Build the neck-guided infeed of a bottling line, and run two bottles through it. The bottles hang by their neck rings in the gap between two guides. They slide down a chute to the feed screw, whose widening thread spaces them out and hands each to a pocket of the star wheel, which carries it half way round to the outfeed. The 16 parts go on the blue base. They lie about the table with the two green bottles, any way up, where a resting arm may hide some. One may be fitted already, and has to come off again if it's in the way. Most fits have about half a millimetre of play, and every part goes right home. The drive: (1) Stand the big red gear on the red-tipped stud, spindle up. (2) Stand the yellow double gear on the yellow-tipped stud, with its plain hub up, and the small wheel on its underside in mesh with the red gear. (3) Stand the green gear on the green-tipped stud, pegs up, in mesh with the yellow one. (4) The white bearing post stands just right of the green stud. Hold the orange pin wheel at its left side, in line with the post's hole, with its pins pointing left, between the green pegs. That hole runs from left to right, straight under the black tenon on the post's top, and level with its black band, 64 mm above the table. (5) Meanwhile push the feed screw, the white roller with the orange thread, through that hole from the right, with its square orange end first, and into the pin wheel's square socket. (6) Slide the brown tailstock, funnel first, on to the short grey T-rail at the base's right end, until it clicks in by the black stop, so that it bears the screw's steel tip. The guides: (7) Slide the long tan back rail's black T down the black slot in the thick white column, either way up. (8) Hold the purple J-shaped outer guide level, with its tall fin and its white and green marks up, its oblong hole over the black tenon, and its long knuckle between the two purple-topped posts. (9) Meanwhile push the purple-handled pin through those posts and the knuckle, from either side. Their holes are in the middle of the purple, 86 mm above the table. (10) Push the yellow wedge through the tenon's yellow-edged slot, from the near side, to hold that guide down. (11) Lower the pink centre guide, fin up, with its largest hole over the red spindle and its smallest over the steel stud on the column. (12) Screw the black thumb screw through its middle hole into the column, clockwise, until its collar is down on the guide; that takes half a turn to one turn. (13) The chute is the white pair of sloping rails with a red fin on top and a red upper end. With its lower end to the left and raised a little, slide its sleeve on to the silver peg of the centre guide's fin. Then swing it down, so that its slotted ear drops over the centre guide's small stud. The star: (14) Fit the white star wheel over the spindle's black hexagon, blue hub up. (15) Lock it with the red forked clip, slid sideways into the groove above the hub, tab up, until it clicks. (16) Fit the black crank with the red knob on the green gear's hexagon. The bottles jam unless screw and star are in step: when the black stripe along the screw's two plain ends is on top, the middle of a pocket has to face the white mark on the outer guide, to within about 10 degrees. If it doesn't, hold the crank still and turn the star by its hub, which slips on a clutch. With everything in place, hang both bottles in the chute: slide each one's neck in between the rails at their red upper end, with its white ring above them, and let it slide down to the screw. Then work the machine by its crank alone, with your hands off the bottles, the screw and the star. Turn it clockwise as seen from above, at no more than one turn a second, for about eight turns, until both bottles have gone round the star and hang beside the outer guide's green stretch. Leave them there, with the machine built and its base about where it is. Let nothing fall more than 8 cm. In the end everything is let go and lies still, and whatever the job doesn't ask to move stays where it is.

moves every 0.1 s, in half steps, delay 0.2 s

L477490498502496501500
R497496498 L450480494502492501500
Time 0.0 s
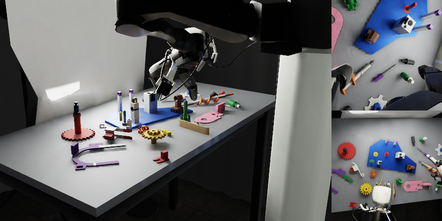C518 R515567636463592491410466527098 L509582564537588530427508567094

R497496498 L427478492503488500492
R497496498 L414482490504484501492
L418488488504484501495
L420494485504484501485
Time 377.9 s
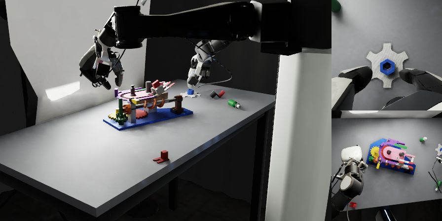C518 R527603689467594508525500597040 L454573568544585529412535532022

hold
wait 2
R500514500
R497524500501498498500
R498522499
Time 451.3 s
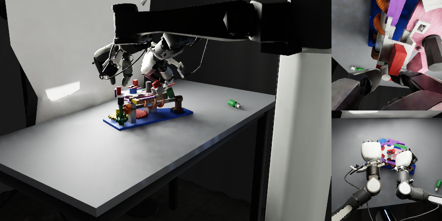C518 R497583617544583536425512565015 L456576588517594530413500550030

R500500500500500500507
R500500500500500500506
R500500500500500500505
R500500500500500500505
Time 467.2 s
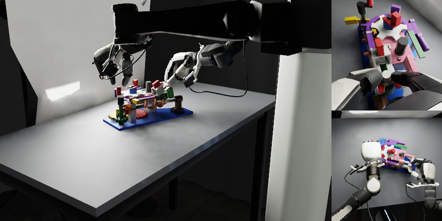C518 R499582618430567475463496593012 L456576588517594530413500550030

R498500499499500502510
R500500500500500500507
R500502500500500500506
R500500500500500500505
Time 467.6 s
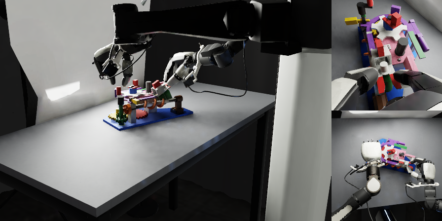C518 R499582618430567475463496593022 L456576588517594530413500550030

R502502501500500500505
R500500500500500500505
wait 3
R510480503
R519460504
R528438512
R533426519
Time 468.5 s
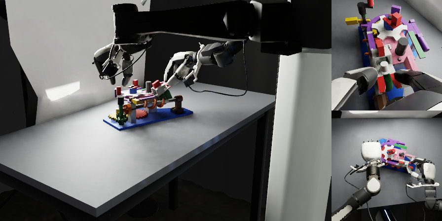C518 R500581617430567475463496593024 L456576588517594530413500550030

R525446520
R539470532
R557488540
R573494552
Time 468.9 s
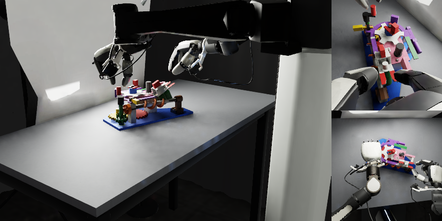C518 R504571619429566475463496593024 L456576588517594530413500550030

R578498563
R580498567505504496500
R580500564505504496500
R555500546505504496500
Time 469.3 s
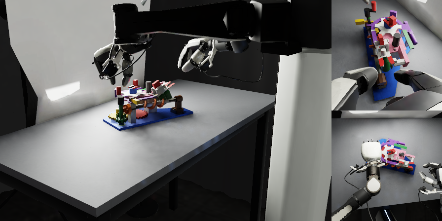C518 R515570625429565473462497592024 L456576588517594530413500550030

R555502546506504495500 L500510500
R556498542 L500518500
R552504534 L498516499
R547502541505504493500 L500514500
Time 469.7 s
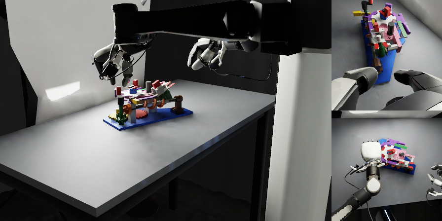C518 R524569632428565474463496593024 L456577588517594530413500550030

R537500534 L499512502
R532500528 L500512500
R529500525 L500510500
R525498523504502498500 L500508500
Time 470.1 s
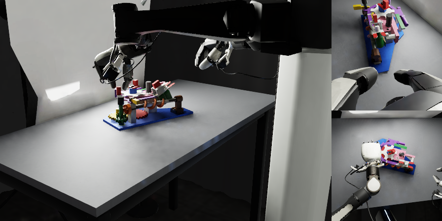C518 R532570637429566474463497593024 L456580588517594530413500550030

R522500521 L497508500
R520500517 L497506500
R517500514 L499506502
R514500512 L499504502
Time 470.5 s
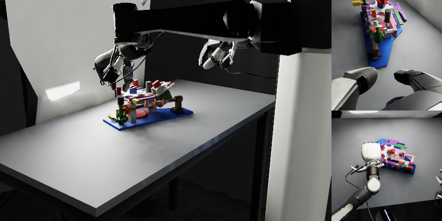C518 R535570640430566475463497593024 L456581588517594530413500550030

R512498511 L500506500
R512498511 L500506500
R510500510 L498504499500502500467
R510500510 L499500502500502500467
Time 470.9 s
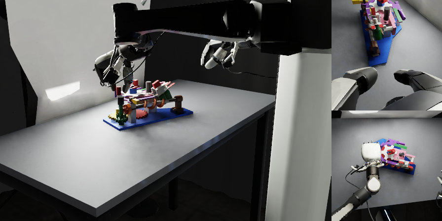C518 R537570641430566475463497593024 L456582588517594530413500550030

R505500506 L497500500499500502482
R504498505 L497500500500498500491
R502498504 L497500500500500500491
L498500499500500500491
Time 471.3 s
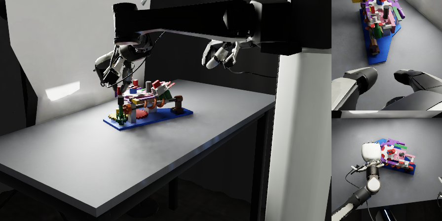C518 R538570642430567475464496593024 L457583588517594530414500551013

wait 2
L521498505
L541496512
L548500495
L546502476
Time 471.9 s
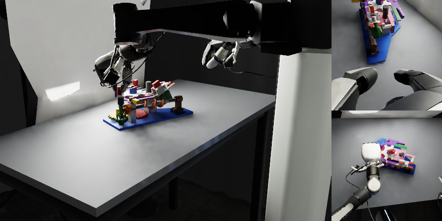C518 R539570642430567476464496593024 L458582588517594530413500549013

L535502461
L525502451
L507500449
L494500449
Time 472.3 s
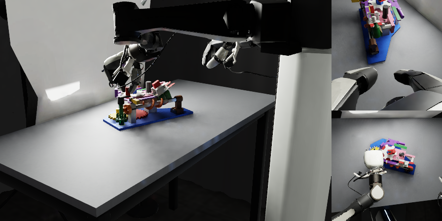C518 R539570643430567476464496593024 L465582584517594530414500550013

L475500455
L461502462497500500491
L452500478
L450498491500498500491
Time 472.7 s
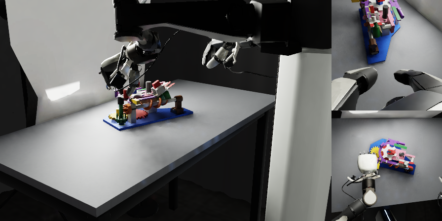C518 R539570643430567476464496593024 L463582576517594530414500551013

L451498510
L455500525
L465500536
L475500546
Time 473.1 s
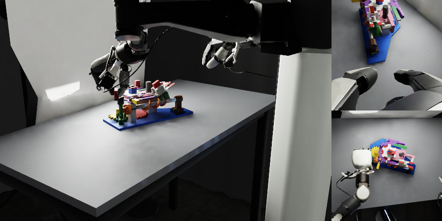C518 R539570643430567476464496593024 L455582575518594530414500550013

L494500550
L509500550
L526498543
L539498538
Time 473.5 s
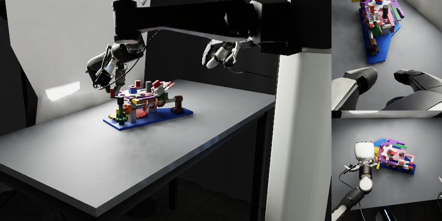C518 R539570643430567476464496593024 L452583584518594530413500550013

L548500522
L560502513
L556502490
L544500472
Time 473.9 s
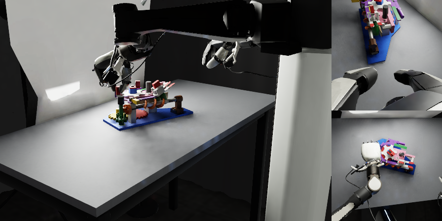C518 R539570643430567476464496593024 L457582588516594529413499549013

L535500461
L524500453
L508500454
L497500459
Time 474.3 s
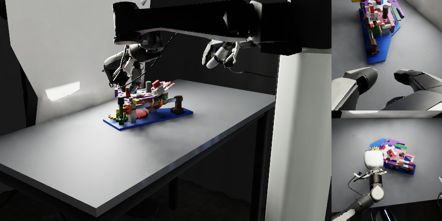C518 R539570643430567476464496593024 L465582583516594530413499550013

L494500467
L491502479
L489502487
L490504490
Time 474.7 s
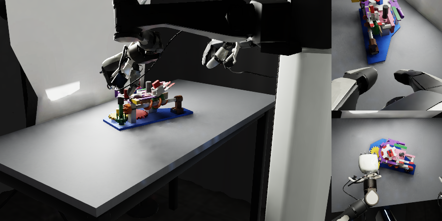C518 R539570643430567476464496593024 L464582577516594530413499549013

L487504491
L485504490
L483502490
L485502490
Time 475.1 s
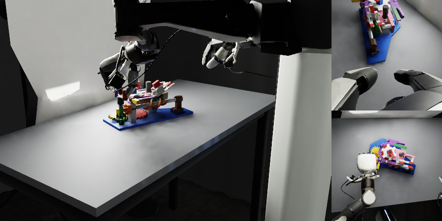C518 R539570643430567476464496593024 L462582576517594530414499550013

L490502493
L495502497
hold
hold
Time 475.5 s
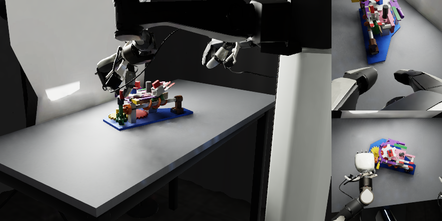C518 R539570643430567476464496593024 L460582575517594530414500550013

hold
L481498496
L461496492
L453496508
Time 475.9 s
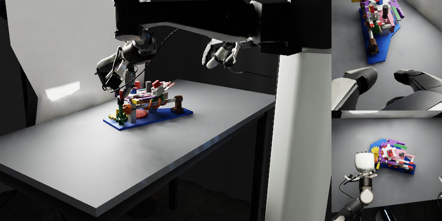C518 R539570643430567476464496593024 L460583575517594530414500551013

L455498525
L465498539
L475498546
L493498551
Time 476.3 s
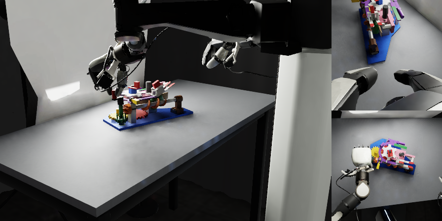C518 R539570643430567476464496593024 L453583577518594530414501550013

L507498552
L526496546
L540496541
L551498524
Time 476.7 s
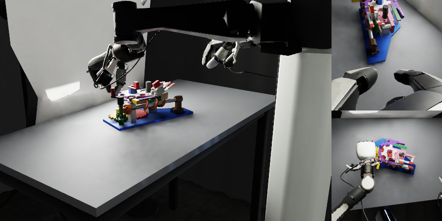C518 R539570643430567476464496593024 L452583585517594529413500550013

L558502512
L554500489
L546500474
L535500461
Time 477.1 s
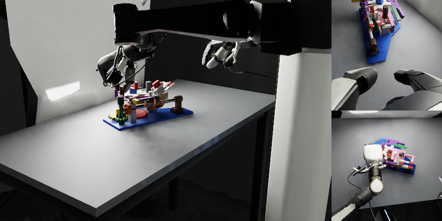C518 R539570643430567476464496593024 L461583588516594529413499549013

L524498453
L507498451
L495500452
L476500458
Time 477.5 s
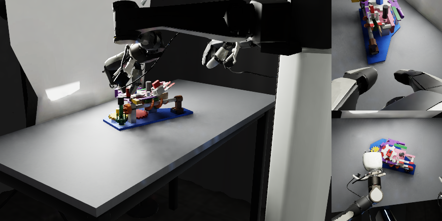C518 R539570643430567476464496593024 L465583581516594530413499550013

L462500463
L456498479
L450498491
L451498510
